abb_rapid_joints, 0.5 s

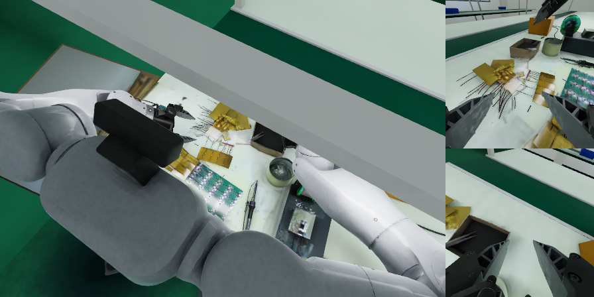R joints -2 -21 -28 -121 88 20 -34, 453 -182 127, 68 18 -71, 43 -88 19, 41. L joints 133 -18 -88 -122 -41 6 -15, 298 156 72, 50 -65 -58, -79 -61 1, 83. Camera 3 -156 820, 35 22 -91, 53 -85 0
T_ROB_R: MoveAbsJ [-2.3,-21.5,-27.8,-121.2,88.4,20.2,-34.2], vmax, fine, tool0;
T_ROB_R: g_MoveTo 40.9;
T_ROB_L: MoveAbsJ [133.0,-18.4,-88.2,-122.3,-40.9,5.8,-14.9], vmax, fine, tool0;
T_ROB_L: g_MoveTo 82.6;

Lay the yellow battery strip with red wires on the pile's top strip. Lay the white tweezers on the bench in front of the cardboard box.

T_ROB_R: MoveAbsJ [-9.9,-46.5,-12.8,-115.8,138.0,8.3,-67.4], vmax, fine, tool0;
T_ROB_R: g_MoveTo 26.9;
T_ROB_L: MoveAbsJ [96.6,-30.3,-58.5,-117.9,-20.3,20.8,-35.3], vmax, fine, tool0;
T_ROB_L: g_MoveTo 65.1;
